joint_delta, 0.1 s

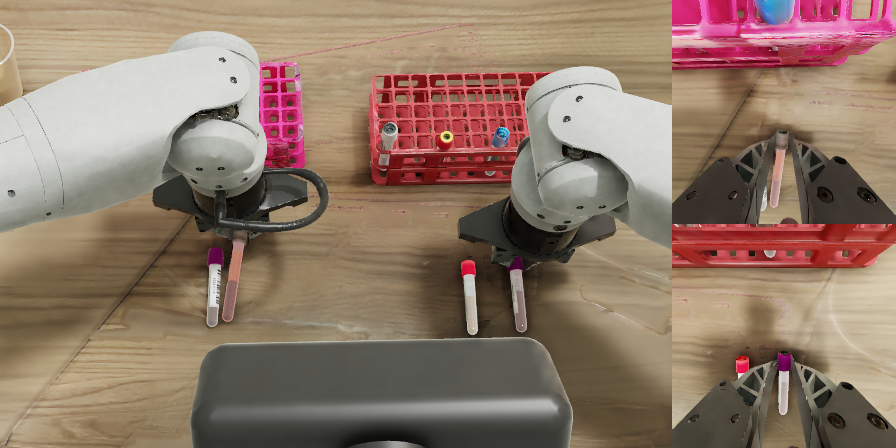R joints -25 -36 1 -104 145 37 -70, 381 -194 16, 5 0 -100, 0 -100 0, 19. L joints 19 -54 4 -91 -152 28 71, 419 103 15, 5 0 -100, 2 -100 0, 20. Camera -8 18 852, 46 -2 -89, -2 -100 2

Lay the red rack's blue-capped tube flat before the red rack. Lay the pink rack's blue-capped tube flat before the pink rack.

R507506502492512501492501 L492504497491489497508499
